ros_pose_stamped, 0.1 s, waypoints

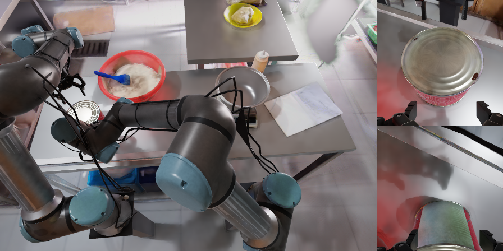R 327 403 114, 45 21 -87, -42 91 0, 88. L 501 484 113, -48 -23 -85, -43 91 -1, 87. Camera -145 1 944, 49 -3 -87, -8 -100 -1
right_pose: {position: {x: 0.3272, y: 0.4033, z: 0.1138}, orientation: {x: -0.208, y: 0.943, z: 0.055, w: 0.253}}
right_gripper: {position: 0.0875}
left_pose: {position: {x: 0.5014, y: 0.4842, z: 0.1128}, orientation: {x: 0.209, y: -0.939, z: 0.062, w: 0.267}}
left_gripper: {position: 0.0873}

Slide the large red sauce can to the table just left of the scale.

right_pose: {position: {x: 0.3386, y: 0.4044, z: 0.0649}, orientation: {x: -0.208, y: 0.943, z: 0.055, w: 0.252}}
left_pose: {position: {x: 0.4958, y: 0.4765, z: 0.0647}, orientation: {x: 0.207, y: -0.939, z: 0.061, w: 0.267}}
